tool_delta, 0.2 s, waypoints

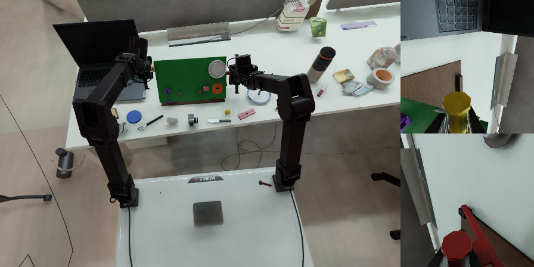R 134 805 746, -22 63 74, 4 77 -64, 18. L -237 714 689, -3 77 64, -5 -64 77, 19. Camera 886, -1 89 46, 100 2 0

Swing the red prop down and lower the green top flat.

R501527506491500502482 L500500500500500500482
